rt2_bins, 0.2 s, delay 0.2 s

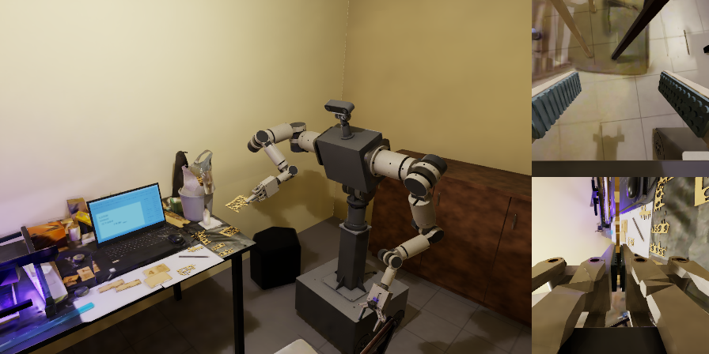R 647 -177 201, 95 4 -32, -32 -2 -95, 2. L 437 435 -239, 52 1 -85, -1 -100 -2, 75. Base. Camera 1526 1153 911, -56 -75 -34, -80 60 0

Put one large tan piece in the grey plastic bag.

0 128 104 155 129 140 113 255 128 128 128 128 128 128 1 128 128 128
